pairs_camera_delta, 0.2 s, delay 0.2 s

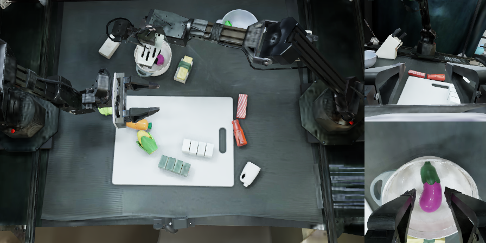R -95 -205 1095, -13 21 97, 24 -94 24, 39. L -71 -64 931, 100 -7 -6, 4 91 -41, 60. Camera 1048, -1 -25 -97

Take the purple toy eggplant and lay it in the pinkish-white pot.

R: position x=+0 y=-12 z=-49 grip=+1 | L: position x=+0 y=+0 z=+0 grip=+1
